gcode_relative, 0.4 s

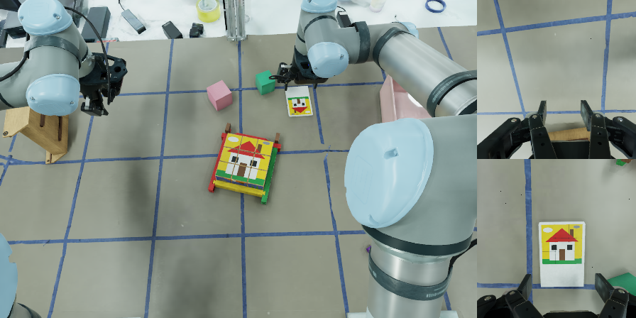R 753 -193 45, 0 0 -100, -3 100 0, 87. L 649 357 150, 11 12 -99, -99 8 -10, 50. Camera 177 -20 801, 41 3 -91, -2 -100 -4

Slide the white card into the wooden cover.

T1 G91 G1 X0.0 Y0.0 Z0.0 A0.0 B0.0 C0.0 S87.6
T2 G91 G1 X34.6 Y73.6 Z-13.2 A19.0 B2.5 C8.4 S50.1
